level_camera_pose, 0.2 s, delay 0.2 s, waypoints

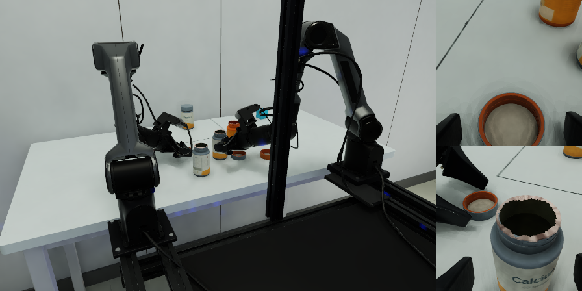R 24 387 911, -68 43 59, 65 -2 76, 74. L -121 423 948, 65 53 55, 65 -1 -76, 77. Camera 446, 0 40 92, 100 0 0
R506597478432543559565498576074 L470606487565553555565499424077

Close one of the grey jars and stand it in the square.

R503599480431542559565499576072 L471608488565553554565499424076
